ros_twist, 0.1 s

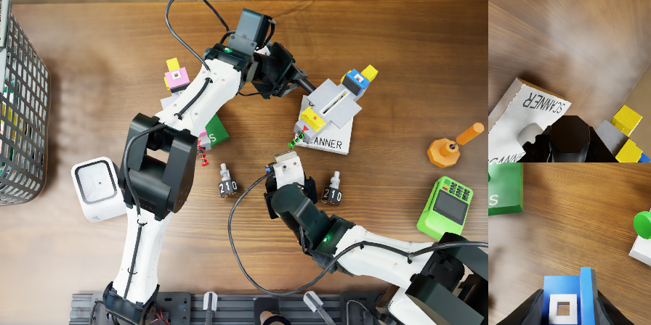R 274 -31 60, 77 27 -57, 34 -94 1, 34. L 483 -79 96, 20 -72 -67, 48 -52 71, 20. Camera 30 32 906, 30 1 -95, 0 -100 -1

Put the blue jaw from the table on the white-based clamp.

right_twist: {linear: {x: 0.000, y: -0.004, z: -0.003}, angular: {x: 0.00, y: 0.00, z: 0.00}}
right_gripper: {position: 0.019}
left_twist: {linear: {x: 0.000, y: 0.000, z: 0.000}, angular: {x: 0.00, y: 0.00, z: 0.00}}
left_gripper: {position: 0.013}
